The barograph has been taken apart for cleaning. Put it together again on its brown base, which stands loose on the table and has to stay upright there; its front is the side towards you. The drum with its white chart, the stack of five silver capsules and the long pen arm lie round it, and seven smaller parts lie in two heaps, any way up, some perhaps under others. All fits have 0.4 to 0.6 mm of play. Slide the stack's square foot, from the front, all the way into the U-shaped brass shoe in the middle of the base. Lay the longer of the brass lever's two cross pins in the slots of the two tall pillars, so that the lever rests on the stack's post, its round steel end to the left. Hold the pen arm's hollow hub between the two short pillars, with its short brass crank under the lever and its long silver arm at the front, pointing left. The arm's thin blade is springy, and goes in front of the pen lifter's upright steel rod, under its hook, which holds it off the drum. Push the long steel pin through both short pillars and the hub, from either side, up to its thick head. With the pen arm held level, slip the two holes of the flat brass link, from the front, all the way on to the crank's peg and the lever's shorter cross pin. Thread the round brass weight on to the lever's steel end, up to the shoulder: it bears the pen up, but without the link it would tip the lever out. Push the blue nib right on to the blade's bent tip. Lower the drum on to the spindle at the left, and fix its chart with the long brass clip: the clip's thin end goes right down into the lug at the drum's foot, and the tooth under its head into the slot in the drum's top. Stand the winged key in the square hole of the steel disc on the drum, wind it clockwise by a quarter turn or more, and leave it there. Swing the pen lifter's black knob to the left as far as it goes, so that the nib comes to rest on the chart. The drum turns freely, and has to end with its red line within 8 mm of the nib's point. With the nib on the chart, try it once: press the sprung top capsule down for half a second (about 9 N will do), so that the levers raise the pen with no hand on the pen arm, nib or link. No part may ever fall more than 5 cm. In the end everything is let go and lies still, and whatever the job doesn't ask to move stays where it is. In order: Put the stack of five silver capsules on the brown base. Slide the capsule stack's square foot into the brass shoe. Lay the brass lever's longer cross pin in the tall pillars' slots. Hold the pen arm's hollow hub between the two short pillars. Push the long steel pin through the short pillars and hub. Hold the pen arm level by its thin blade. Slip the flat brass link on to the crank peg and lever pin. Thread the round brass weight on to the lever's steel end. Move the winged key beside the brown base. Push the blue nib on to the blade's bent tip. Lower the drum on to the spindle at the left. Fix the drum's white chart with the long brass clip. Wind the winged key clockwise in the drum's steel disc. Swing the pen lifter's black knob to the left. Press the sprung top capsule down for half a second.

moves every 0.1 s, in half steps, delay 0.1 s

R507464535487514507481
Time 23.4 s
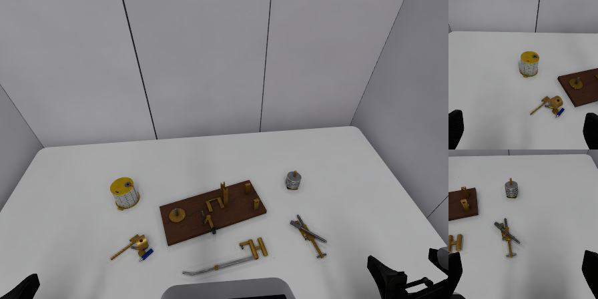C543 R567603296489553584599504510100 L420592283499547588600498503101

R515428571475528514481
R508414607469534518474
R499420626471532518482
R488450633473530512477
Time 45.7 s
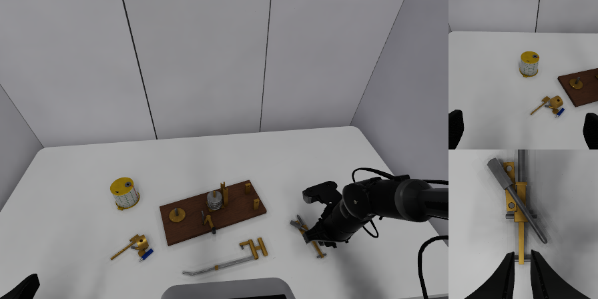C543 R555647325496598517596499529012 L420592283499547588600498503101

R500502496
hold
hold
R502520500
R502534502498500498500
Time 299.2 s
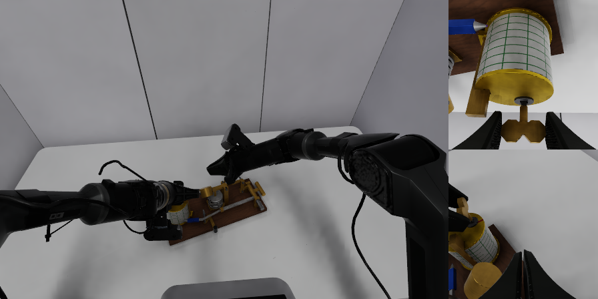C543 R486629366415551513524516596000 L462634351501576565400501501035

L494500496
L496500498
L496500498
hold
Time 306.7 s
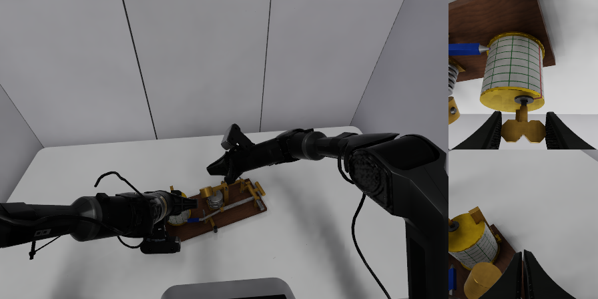C543 R486629366415551513524516596000 L462633344499576565400500499035

L506502498
L506502500
L506502500
L508502501
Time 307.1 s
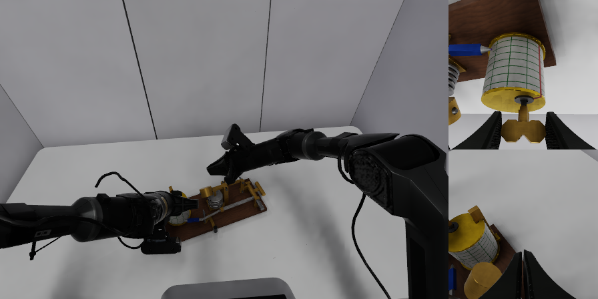C543 R486629366415551513524516596000 L462633344499576565400500499035

L508502501
L508502501
L508502501
L508500501
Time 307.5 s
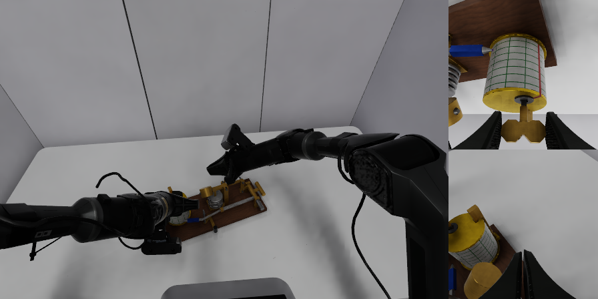C543 R486629366415551513524516596000 L462633344499576565400499500035

L508502501
L508502503
L508502503
L508500503
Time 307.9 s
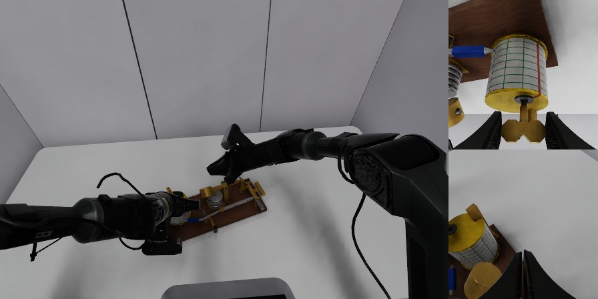C543 R486629366415551513524516596000 L463633344499576565400499500035

L508500503
L508500503
L508502503
L506502500
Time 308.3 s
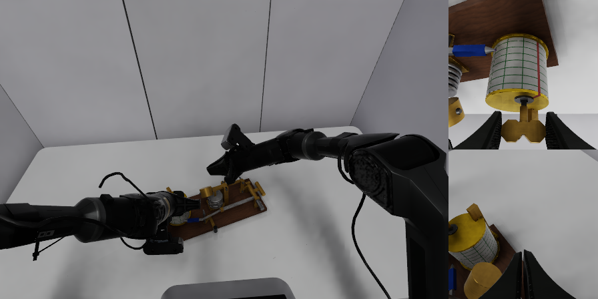C543 R486629366415551513524516596000 L463633344499576565400499499035

L508500501
L508500501
L508500501
L510500501
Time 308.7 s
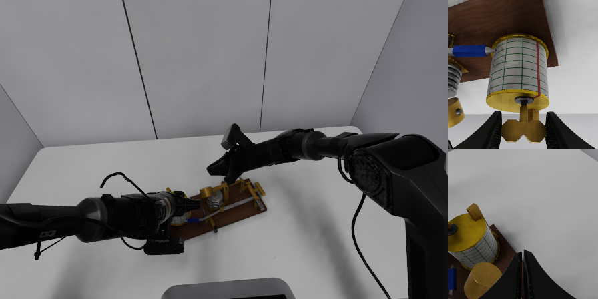C543 R486629366415551513524516596000 L463633344498576565400499499035

L510500501
L510500501
L510498501
L508498503
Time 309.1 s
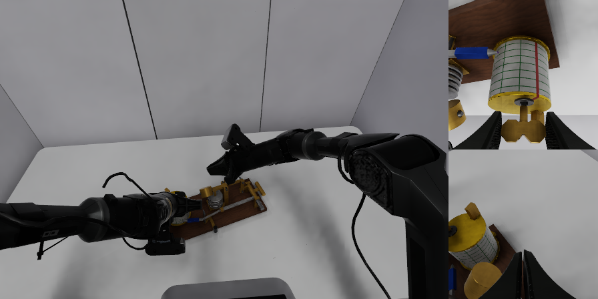C543 R486629366415551513524516596000 L464634344498576565400499499035

L506496502
L504496504
L504496504
L502496504
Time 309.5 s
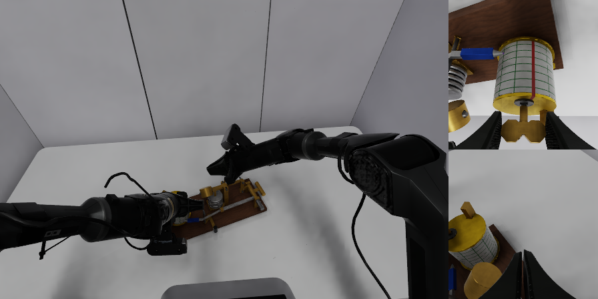C543 R486629366415551513524516596000 L465634344499576565400500499035

L502496504
L500496504
L498496504
L496496504
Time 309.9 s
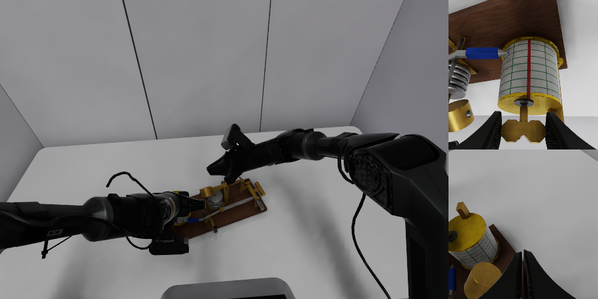C543 R486629366415551513524516596000 L466634344500576565400500499035

L498496504
L498498504
L498498504
L498498504
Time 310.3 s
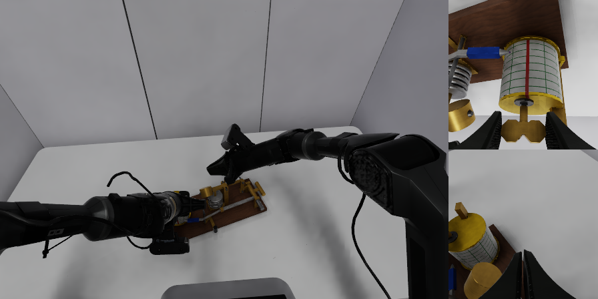C543 R486629366415551513524516596000 L466634344500576565400500499035

L498498504
L498498504
L498498504
L498500504
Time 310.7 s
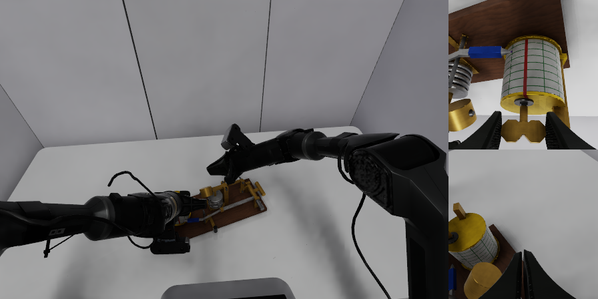C543 R486629366415551513524516596000 L467634344500576565400500499035

L498500504
L498500504
L500500504
hold
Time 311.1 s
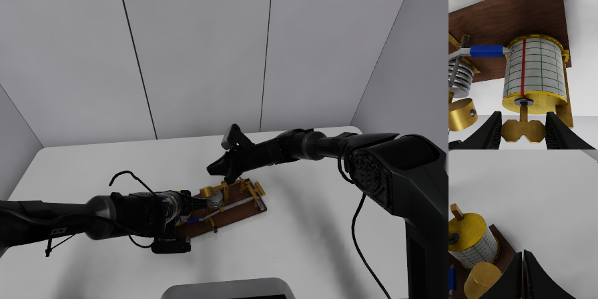C543 R486629366415551513524516596000 L467634344500576565400501500035

L500500504
L500502504
hold
L500502502
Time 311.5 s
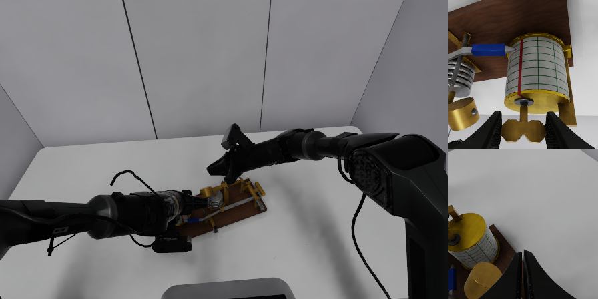C543 R486629366415551513524516596000 L467634345500576565400501500035

L500502502
hold
hold
hold
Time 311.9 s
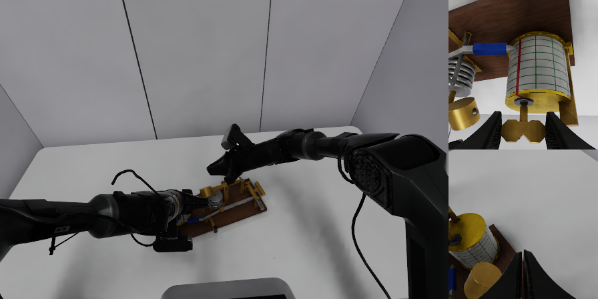C543 R486629366415551513524516596000 L468634345500576565400501500035

hold
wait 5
L498502500500500500518
L498502500500500500518
L498502500500500500512
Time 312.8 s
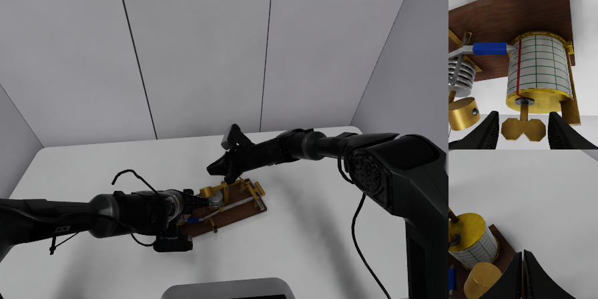C543 R486629366415551513524516596000 L468634345500576565400501500040

hold
hold
hold
hold
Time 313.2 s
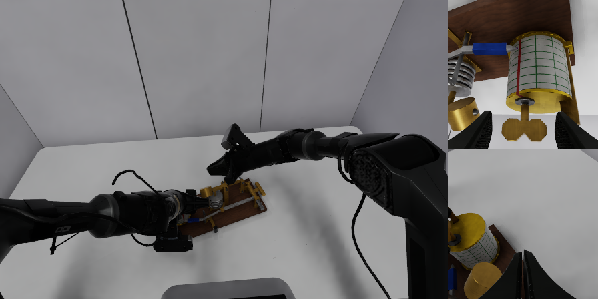C543 R486629366415551513524516596000 L468634345500576565400500500052

L503478490
L505456482
L501442462498494494500
L492438447495488486500
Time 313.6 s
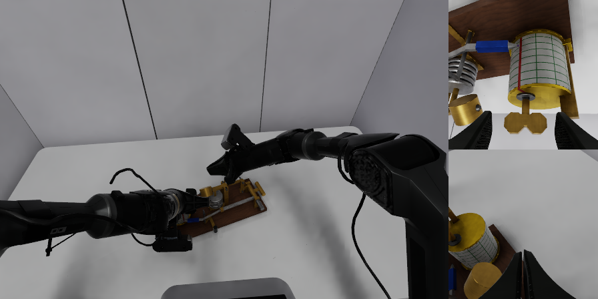C543 R486629366415551513524516596000 L468631344501576565400500500052

L482460445489472465500
L476484444482458449500
R477466484498524494500 L474500444478450440500
R454430469497550488500 L478504448477446436500
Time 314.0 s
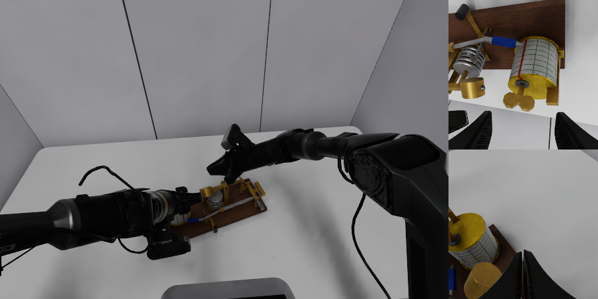C543 R486629366416552514526516595000 L466625336505579561403518485052

R452436444491570485500 L482502451479446436500
R463458431489578487500 L486500451481444436500
R502504424489580487500 L487496455481444436500
R534532420491582485500 L489494457481444436500
